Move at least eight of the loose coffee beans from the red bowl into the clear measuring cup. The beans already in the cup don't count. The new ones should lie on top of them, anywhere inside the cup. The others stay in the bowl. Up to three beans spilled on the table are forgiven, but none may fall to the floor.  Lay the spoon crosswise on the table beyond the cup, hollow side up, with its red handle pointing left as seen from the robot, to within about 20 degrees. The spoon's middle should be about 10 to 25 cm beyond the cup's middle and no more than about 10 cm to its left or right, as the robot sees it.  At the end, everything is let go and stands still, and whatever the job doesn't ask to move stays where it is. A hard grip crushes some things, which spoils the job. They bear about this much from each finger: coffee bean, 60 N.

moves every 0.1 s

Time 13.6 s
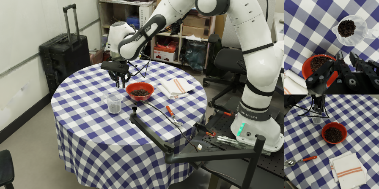C533 R478685547499600501405499532020e572559505

R564513532498507499500
R552515525498506500500
R544514519498505500500
R534511514499504501500
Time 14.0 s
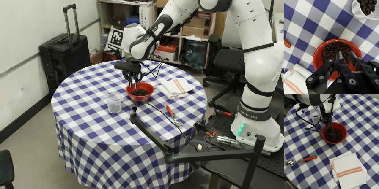C533 R494692557501600501408500539020e576557509

R527508511499503501500
R519504506
R514501502
R508498499
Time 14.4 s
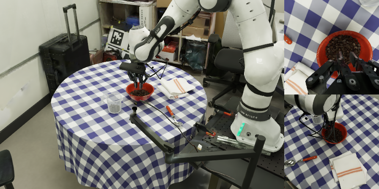C533 R499695560501600501409500542020e577558510

R505496497
R503495497
R503494497
R503494497
R503494497
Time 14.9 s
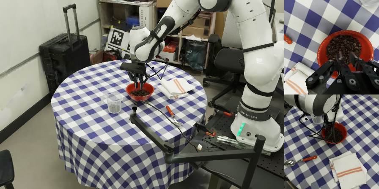C533 R500695560500600500409500542020e578557510

R503494498
R502496498
R501497498
R501499499
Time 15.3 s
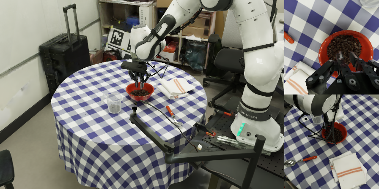C533 R500693560499600500409500541020e579556510

R500501499
hold
R499502500
R498501500
R498501501
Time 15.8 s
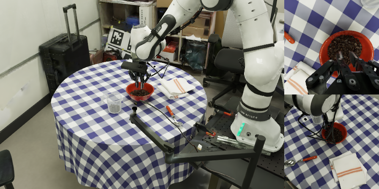C533 R500693560500600500409500541020e579556509

R498501501
R499501501
R499501501
R499501501
R497509497500500500524
R495517492500500500524
